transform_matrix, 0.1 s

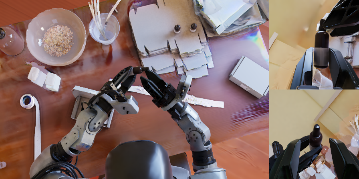R 284 -37 224, 73 61 31, 58 -32 -75, 38. L 299 -1 223, 69 -71 -13, -51 -35 -79, 20. Camera 118 11 1029, 16 -2 -99, -12 -99 0
right matrix: 0.354 0.582 0.732 0.284 -0.725 -0.324 0.608 -0.037 0.591 -0.746 0.307 0.224; gripper: 0.038
left matrix: -0.512 -0.505 0.694 0.299 -0.617 -0.345 -0.707 -0.001 0.597 -0.791 -0.135 0.223; gripper: 0.020

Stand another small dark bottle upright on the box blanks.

right matrix: 0.355 0.574 0.738 0.297 -0.735 -0.316 0.600 -0.027 0.578 -0.755 0.310 0.229; gripper: 0.035
left matrix: -0.511 -0.505 0.696 0.299 -0.618 -0.346 -0.706 -0.001 0.597 -0.791 -0.135 0.223; gripper: 0.009
